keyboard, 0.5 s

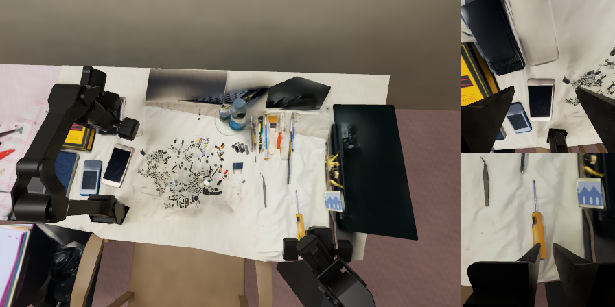R 243 835 -91, 3 92 40, 100 -1 -4, 17. L -365 801 240, 0 100 -3, 96 -1 -29, 85. Camera 912, 0 98 20, 100 0 0

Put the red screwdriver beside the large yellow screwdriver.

R> a32 r26 w70 i1 e2
